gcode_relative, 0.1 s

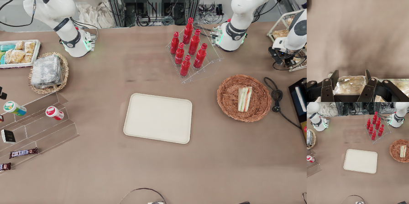R 179 303 41, -9 38 -92, -97 -24 0, 56. Camera 806 -494 950, -37 -3 -93, 0 100 -4

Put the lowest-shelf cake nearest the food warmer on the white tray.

G91 G1 X-0.6 Y0.1 Z0.4 A0.0 B0.0 C0.0 S56.0
